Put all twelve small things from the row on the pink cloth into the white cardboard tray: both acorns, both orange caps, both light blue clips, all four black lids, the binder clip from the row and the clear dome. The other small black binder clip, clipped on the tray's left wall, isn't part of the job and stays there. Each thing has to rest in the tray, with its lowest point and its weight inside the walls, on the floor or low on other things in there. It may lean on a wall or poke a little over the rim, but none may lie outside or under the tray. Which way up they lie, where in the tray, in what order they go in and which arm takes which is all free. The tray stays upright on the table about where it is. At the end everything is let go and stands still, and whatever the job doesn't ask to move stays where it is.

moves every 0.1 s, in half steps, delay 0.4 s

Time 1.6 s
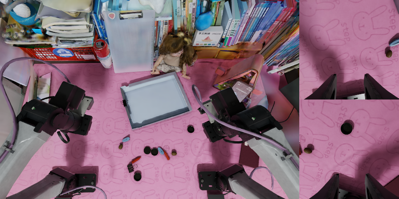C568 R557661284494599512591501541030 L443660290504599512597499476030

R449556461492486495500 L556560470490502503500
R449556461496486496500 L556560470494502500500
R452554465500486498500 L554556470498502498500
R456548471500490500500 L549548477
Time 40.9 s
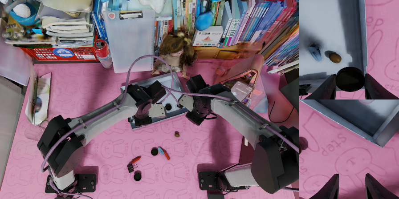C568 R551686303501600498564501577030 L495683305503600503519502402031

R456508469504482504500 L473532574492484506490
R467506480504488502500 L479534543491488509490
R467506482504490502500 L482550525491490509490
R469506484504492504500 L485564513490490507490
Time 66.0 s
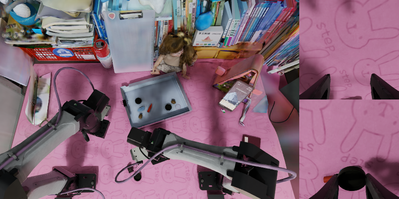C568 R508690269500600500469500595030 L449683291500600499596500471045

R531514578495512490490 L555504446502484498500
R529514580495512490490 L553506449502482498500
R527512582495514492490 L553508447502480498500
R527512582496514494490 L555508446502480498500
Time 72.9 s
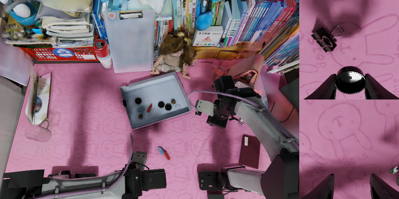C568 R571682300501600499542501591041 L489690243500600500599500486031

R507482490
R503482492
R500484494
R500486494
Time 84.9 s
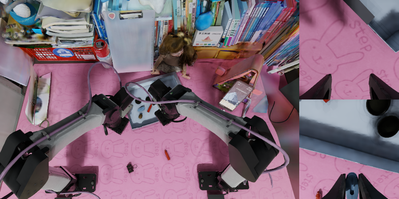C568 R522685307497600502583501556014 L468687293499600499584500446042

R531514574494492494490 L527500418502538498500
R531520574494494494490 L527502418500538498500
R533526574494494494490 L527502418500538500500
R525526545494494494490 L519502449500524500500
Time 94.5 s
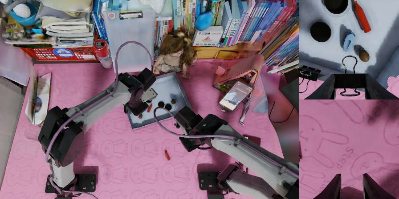C568 R542685277501600501586499550025 L489684319502600503563501422031

R443516482502518504500 L488538563490488507490
R453510493502516504500 L486540537490490507490
R456506497504516504500 L485552513488492507490
R456504499504514504500 L488556501490492507490
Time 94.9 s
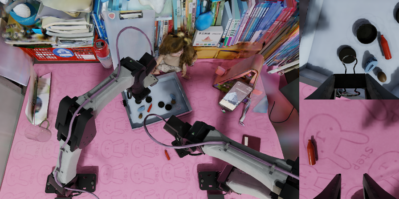C568 R535688271502600499588499547025 L491684334503600504568501427031

R454504497504512506500 L494558502492492505490
R458504501504512506500 L496560504494490502490
R466502506504510504500 L494552504494492502490
R466502504504508504500 L492550503496492502490
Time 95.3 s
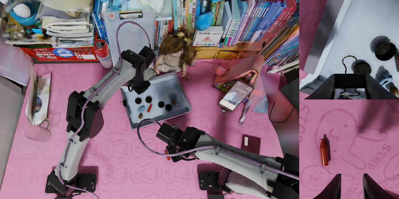C568 R531689268502600499590499543025 L490688340501600502570501429031

R466502502502508504500 L492548503496490502490
R464504500502506504500 L492548501496490502490
R464504502502506504500 L494544502496490502490
R464504500504506504500 L494546502496490502490
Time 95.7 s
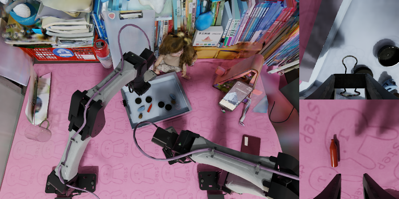C568 R528690266501600499591499541025 L490692340501600501572501430031

R464504500504508504500 L492548501494490502490
R468502502504506504500 L492546499494492504490
R472500508502506504500 L490542497494492504490
R477500510504506504500 L490538497494494504490
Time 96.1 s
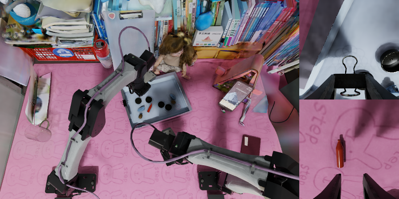C568 R526691265502600499592499540025 L490694340501600502573501432031

R479500509502504504500 L490534497494494504490
R481502509502504504500 L492532499494496502490
R483502509 L492532499494496502490
R484500507 L492528499496496502490
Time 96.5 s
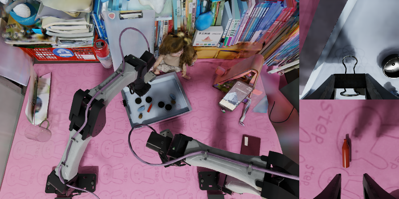C568 R524691264501600499592499539025 L490696340501600502574501433031

R488500505 L494518498
R494500502 L496508498
R498500502
hold
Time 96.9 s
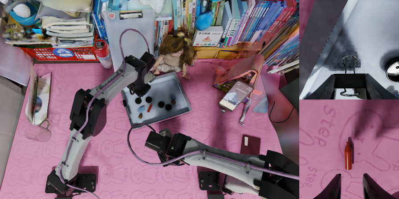C568 R523691265500600499593500538025 L490698340500600500575500434031

hold
hold
hold
L500496500
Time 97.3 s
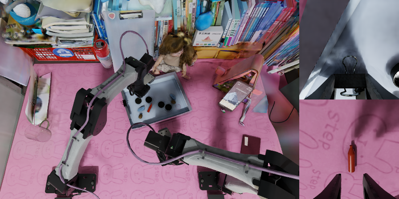C568 R521691265499600500593501537025 L489700340499600500576500435031

L500496500
L502496500
L502496500
L502496500
R502522498500502498500 L502496502500500500514
R502544496 L502496500500500500511
R502562496500504498500 L502478502500500500508
R506570496 L502460502
R502548498 L498434502
R496526500504504504500 L492418497
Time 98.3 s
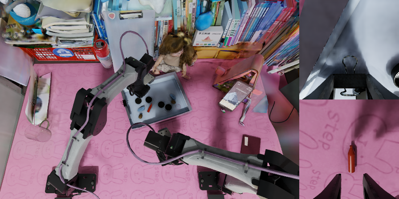C568 R521693265500600500593500537025 L489701340499600499576500435042

R494508502504502506500 L465426486
R500506500 L441434480
R508506499 L416452475
R510506497 L411460482
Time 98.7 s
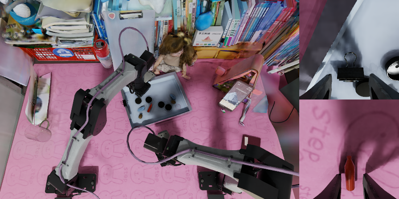C568 R522700265502600499593499536025 L490695341500600501576500435041

R508504497 L415472487506506498500
L424480495510508495500
R500498502502502502475 L434484498510508495500
R500498502500500500475 L442484502512508495500
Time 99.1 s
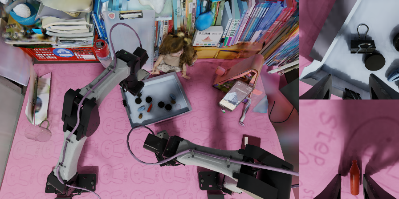C568 R521701265500600500593500536025 L480689338498600497578500437041

R502494500500500500491 L452480507512508495500
R500492500500500500491 L456478503510508495500
R500474500500500500491 L468472506510508495500
R500462500 L476468504508508497500
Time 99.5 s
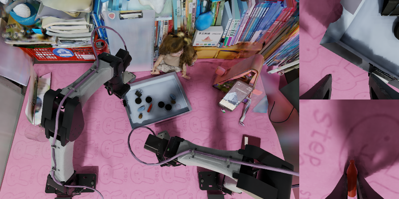C568 R522702265500600500594500535009 L466689334497600495578499438041

R500454500 L484468503508508497500
R496454500 L492472501506508498500
R500462500 L496476498506506498500
R502468498 L498480500506504498500
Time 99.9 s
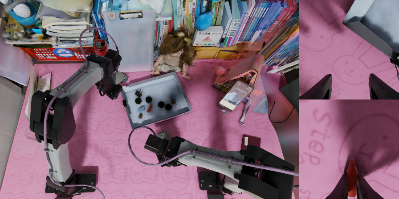C568 R522700265500600501594500535010 L458689334498600497578499437041

R504470498 L500480498504504498500
R502470498 L500480500506504498500
R500470500 L500480502506504498500
R498472500 L500482502504504498500
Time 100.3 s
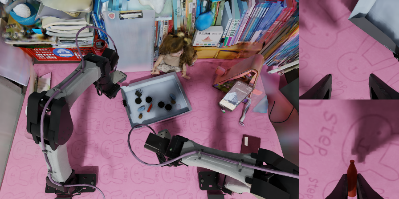C568 R522695265499600501594500535009 L457688334499600498577499436041

R498478500 L500488502
R498482500
R498486500
R496488500
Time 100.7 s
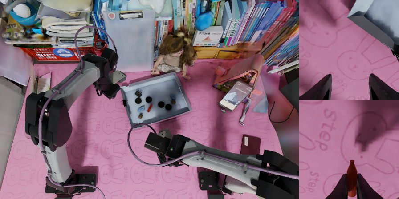C568 R522692265500600501594500535009 L457685334499600500576500435041

R494488502
R494488502
R496490502
R498494500
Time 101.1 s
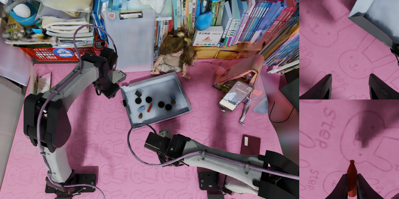C568 R522691265501600500594499535009 L457685335500600500576500435041

hold
hold
hold
hold
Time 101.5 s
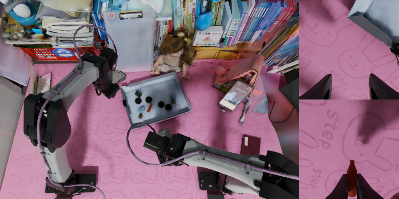C568 R522690265500600501594500535009 L457685334500600499576500435041

hold
hold
R494492528
R489486555500502500491
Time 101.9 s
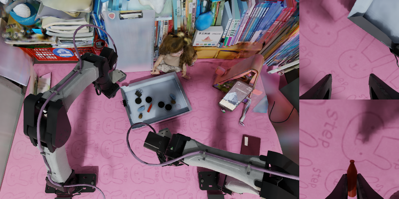C568 R522690265500600500594500535009 L457685335500600500576500435041

R485484579500508500491
R492496587498510496491
R497508582496510494491
R497512582496510494491
R495512582496510494491
R493512583496510494491
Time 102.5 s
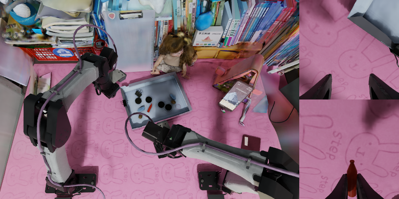C568 R518686276497600502595502530009 L457685335500600500576500435041

R493512583496510494491
R495514582494512494491
R497514582494512494491
R499516582494512494491
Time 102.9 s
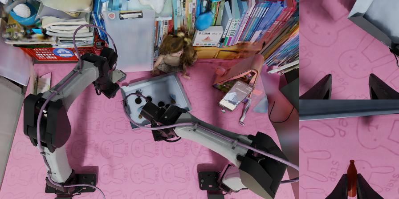C568 R516685290498600503598502522009 L457685335500600500576500435041

R499520578494512494491
R499528574494512494491
R505528548492508495491
R508546530492508495491
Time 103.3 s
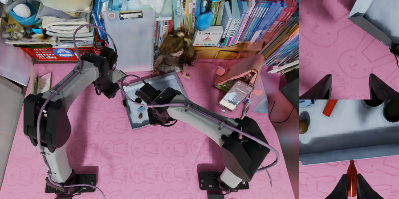C568 R513684303498600503599502515009 L457685335500600500576500435041

R511558517492508495491
R507566518494508494491
R505558518496508496491
R503552516498508500491
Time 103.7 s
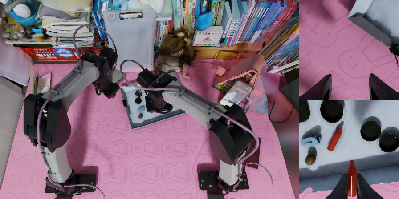C568 R511686315498600503600502508009 L457685335500600500576500435041

R503546514500510500491
R505548510498510500491
R510554503496510498491
R512556501494508496491
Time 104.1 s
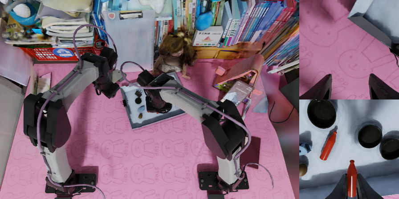C568 R511691316500600501600500507009 L457685335500600500576500435041

R512554499494508496491
R512554501494508496491
R512548499496508496491
R512544499496506496491
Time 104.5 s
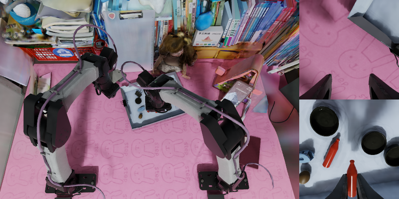C568 R511694317499600502600501504009 L457685335500600500576500435041

R514538499496506496491
R514536499494504496491
R514536497494504496491
R514536497494504496491
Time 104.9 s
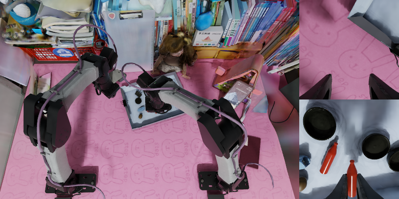C568 R511696317499600502600501502009 L457685335500600500576500435041

R514530497494504496491
R508518497
R500504500
hold
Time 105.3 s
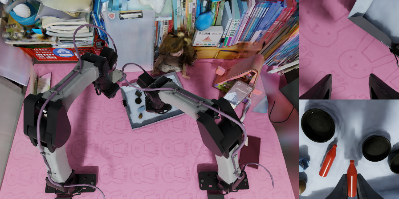C568 R511698317499600501600501501009 L457685335500600500576500435041

hold
hold
R498498498500500500514
R498498498500500500511
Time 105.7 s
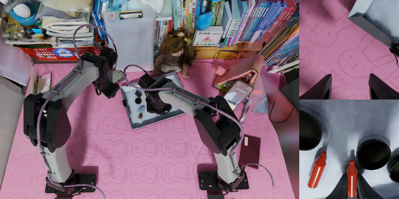C568 R512701317501600500600499500009 L457685335500600500576500435041

R498498498500500500509
hold
hold
hold
R500470500
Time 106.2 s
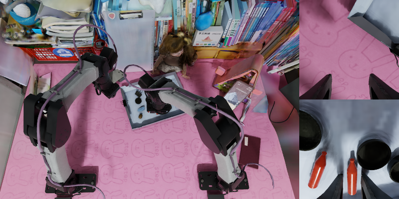C568 R512701317500600500600500500020 L457685335500600500576500435041

R500440500
R500412500
R500392502
R517388491
R535388482
R560416468
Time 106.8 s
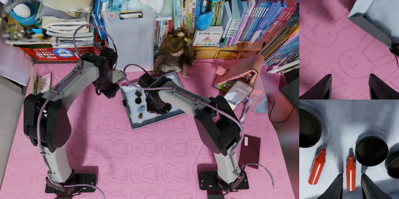C568 R512699317501600499600499500020 L457685335500600500576500435041

R578442465
R592472458
R590484460
R582486467504494502500
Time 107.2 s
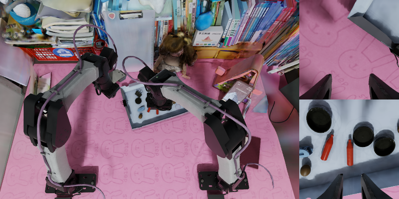C568 R514684316500600500600500499020 L457685335500600500576500435041

R576484473508492505500
R575484477510492507500
R575486479510492505500
R571488479508492505500
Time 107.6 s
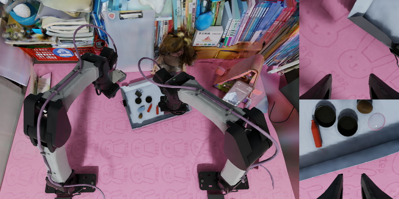C568 R530683308503600496600497497020 L457685335500600500576500435041

R563490482508492503500
R549490487508492503500
R539488489508492503500
R534486492508492503500
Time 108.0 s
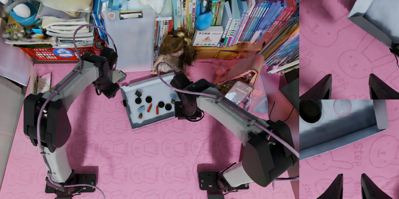C568 R543683303502600497600498497020 L457685335500600500576500435041

R532486492506492504500
R526486494506494504500
R526480492506494502500
R529472488504494502500
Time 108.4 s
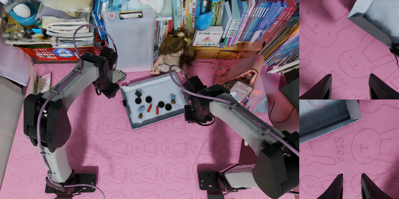C568 R551683300501600497600499497020 L457685335500600500576500435041

R523474490504494502500
R517480489
R507488490
R505492492
